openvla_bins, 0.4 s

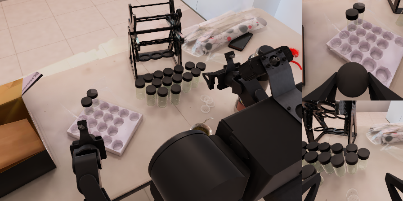R 255 -115 1041, -42 -38 82, 89 -34 31, 99. L -208 138 887, -19 -24 95, 97 -18 15, 44. Camera 897, 0 -65 -76

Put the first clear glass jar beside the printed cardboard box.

128 128 128 128 128 128 253 127 138 139 129 128 129 0
